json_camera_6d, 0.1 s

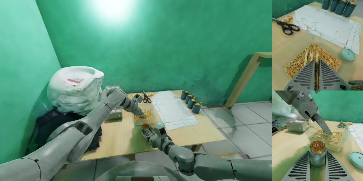R 69 277 768, -42 -6 91, 89 -25 40, 48. L 60 194 867, 49 48 73, 66 34 -66, 12. Base. Camera 678, 0 -84 -54
{"right": {"position": [0.069, 0.277, 0.768], "rotation": [-0.198, -0.968, -0.156, 0.885, -0.245, 0.395], "gripper": 0.048}, "left": {"position": [0.060, 0.194, 0.867], "rotation": [0.568, -0.810, 0.149, 0.665, 0.344, -0.663], "gripper": 0.012}, "base": [0.000, 0.000, 0.000]}

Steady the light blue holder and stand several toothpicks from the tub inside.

{"right": {"position": [0.069, 0.276, 0.768], "rotation": [-0.199, -0.967, -0.156, 0.885, -0.246, 0.395], "gripper": 0.046}, "left": {"position": [0.059, 0.196, 0.868], "rotation": [0.568, -0.809, 0.150, 0.665, 0.343, -0.664], "gripper": 0.002}, "base": [0.000, 0.000, 0.000]}
